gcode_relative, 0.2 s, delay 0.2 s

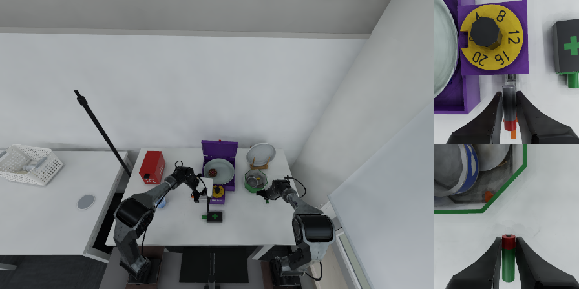R 317 -286 53, 24 0 -97, -3 -100 -1, 14. L 318 56 87, 8 -32 -95, -99 4 -10, 13. Camera -96 -5 934, 66 -1 -75, 1 -100 2

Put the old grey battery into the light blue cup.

T1 G91 G1 X0.0 Y0.0 Z0.0 A0.0 B0.0 C0.0 S6.8
T2 G91 G1 X-5.0 Y27.1 Z5.9 A7.6 B-4.1 C-3.6 S7.0
